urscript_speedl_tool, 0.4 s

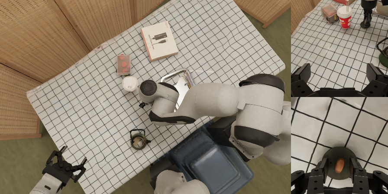R 17 1166 165, 0 100 0, -56 0 -83, 33. L -287 893 -102, 30 69 65, 85 11 -51, 85. Camera 1198, 0 99 15, 100 0 0

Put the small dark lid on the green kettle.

speedl(in_tool([0.001, 0.002, -0.015, 0.00, -0.01, 0.00]), a=5) # right
rq_move(255) # right
speedl(in_tool([0.000, 0.000, 0.000, 0.00, 0.00, 0.00]), a=5) # left
rq_move(0) # left
